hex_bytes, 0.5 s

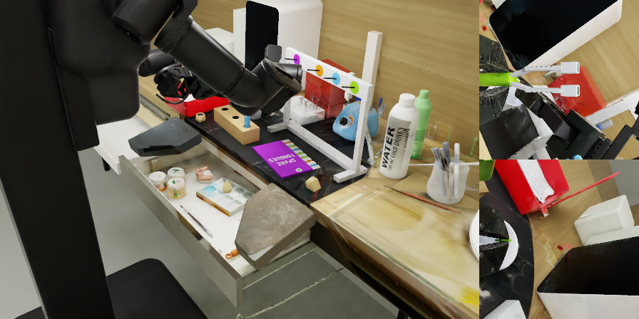R 50 636 1503, -22 49 84, 97 20 14, 4. L -28 597 1457, 76 30 57, 39 50 -78, 18. Camera 737, -1 52 85, 100 1 0

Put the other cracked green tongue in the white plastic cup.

8057FE800800800800FFF85E94072D99A78F4B9FFF
